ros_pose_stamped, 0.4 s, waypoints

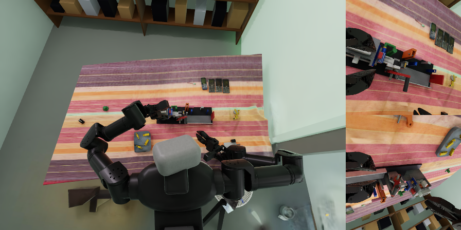R 283 -170 116, 69 57 -44, 63 -17 76, 20. L 422 41 195, 20 -49 -85, -97 -24 -9, 38. Camera 66 0 1286, 30 0 -96, -5 -100 -2
right_pose: {position: {x: 0.2832, y: -0.1698, z: 0.1156}, orientation: {x: 0.561, y: 0.638, z: 0.521, w: 0.082}}
right_gripper: {position: 0.0196}
left_pose: {position: {x: 0.4217, y: 0.0410, z: 0.1949}, orientation: {x: 0.750, y: -0.602, z: 0.241, w: 0.131}}
left_gripper: {position: 0.0380}

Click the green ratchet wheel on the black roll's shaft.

right_pose: {position: {x: 0.2832, y: -0.1697, z: 0.1156}, orientation: {x: 0.561, y: 0.638, z: 0.521, w: 0.082}}
right_gripper: {position: 0.0202}
left_pose: {position: {x: 0.4328, y: 0.1875, z: 0.2070}, orientation: {x: 0.839, y: -0.418, z: 0.338, w: 0.084}}
left_gripper: {position: 0.0393}
